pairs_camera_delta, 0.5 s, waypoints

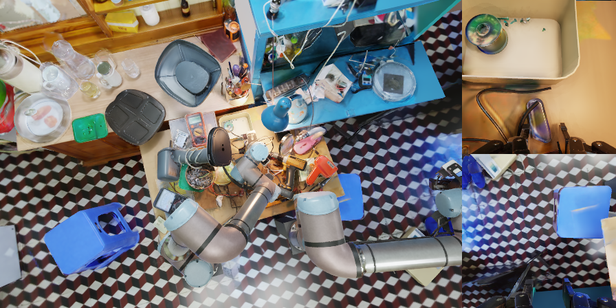R 776 102 992, 11 -7 99, -99 7 11, 37. L 101 -34 1393, -6 -8 100, 97 -22 4, 36. Camera 1395, 0 -17 -98

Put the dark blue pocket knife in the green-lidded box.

R: position x=+0 y=+0 z=+0 grip=+1 | L: position x=-3 y=+1 z=+10 rotation rx=-0.2 ry=-0.1 rz=+0.0 grip=+1
